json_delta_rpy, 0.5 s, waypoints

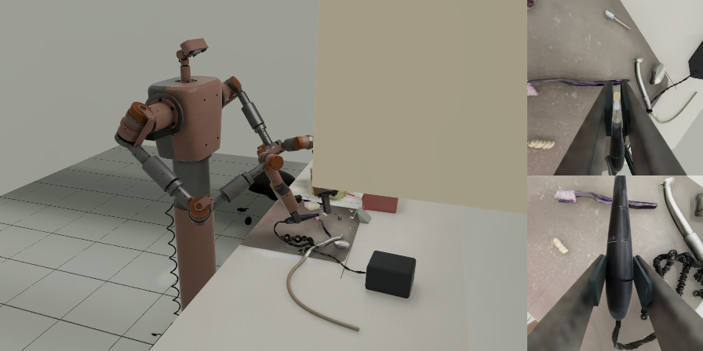R 496 -66 71, 36 28 -89, 61 -79 0, 28. L 600 22 80, 29 -38 -88, 53 -70 48, 7. Camera 941 -1680 859, -32 88 -34, 94 34 0

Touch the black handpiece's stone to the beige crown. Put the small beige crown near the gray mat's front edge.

{"right": {"position": {"x": -16.7, "y": -17.3, "z": 0.3}, "rotation": {"roll": -0.3, "pitch": 0.4, "yaw": -0.2}, "grip": 0.00}, "left": {"grip": 0.00}}
